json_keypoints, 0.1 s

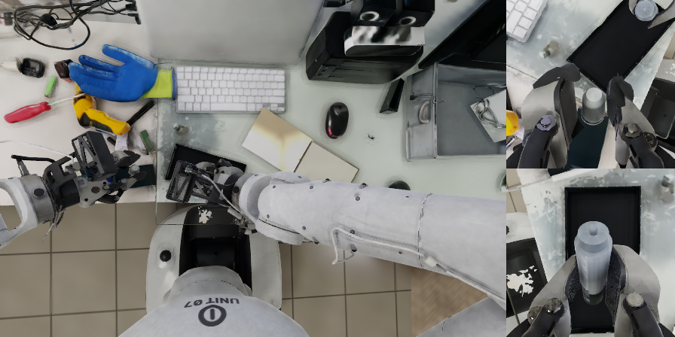R 305 30 105, 20 61 -77, 95 -30 2, 20. L 322 150 162, 32 -74 -59, -90 -42 4, 20. Camera 302 -6 724, 3 -13 -99, 0 -99 13
{"right": {"points": [280.6, -42.5, 197.3, 286.1, 36.2, 104.7, 324.2, 24.4, 105.5]}, "left": {"points": [283.9, 238.8, 233.1, 304.0, 141.4, 162.9, 340.1, 158.4, 161.2]}}

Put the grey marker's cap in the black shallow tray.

{"right": {"points": [285.4, -59.1, 200.7, 299.6, 11.9, 104.5, 318.7, 6.0, 105.1]}, "left": {"points": [286.5, 227.0, 233.7, 313.0, 136.9, 158.3, 331.2, 145.1, 157.5]}}
